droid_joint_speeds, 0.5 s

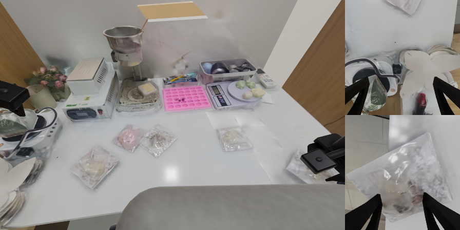R joints -108 111 -118 -124 -15 -6 -68, 222 -353 39, -1 -1 -100, 98 22 -1, 53. L joints -98 112 -84 -112 4 -10 -87, 269 436 183, -1 0 -100, -100 3 1, 88. Torso joints 440. Base. Camera 67 59 427, 69 -1 -72, -2 -100 0

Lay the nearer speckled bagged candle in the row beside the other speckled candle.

[-0.03, -0.44, 0.15, -0.50, 0.35, 0.87, -0.04, 0.48, 0.00, 0.00, 0.00, 0.00, 0.00, 0.00, 0.00, 0.01, 0.000, 0.000, 0.000, -0.002]
